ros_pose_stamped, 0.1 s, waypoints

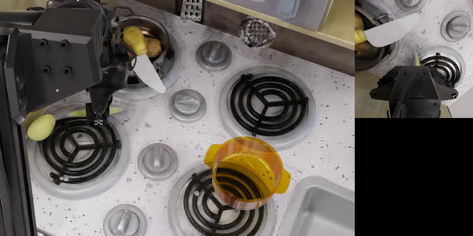R 303 138 42, -7 10 -99, -85 -53 1, 46. Camera -5 -123 660, 46 22 -86, 42 -91 0
pose: {position: {x: 0.3027, y: 0.1381, z: 0.0424}, orientation: {x: -0.873, y: 0.484, z: 0.055, w: 0.027}}
gripper: {position: 0.0460}

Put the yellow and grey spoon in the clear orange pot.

pose: {position: {x: 0.3017, y: 0.1376, z: 0.0357}, orientation: {x: -0.877, y: 0.476, z: 0.051, w: 0.030}}
gripper: {position: 0.0449}
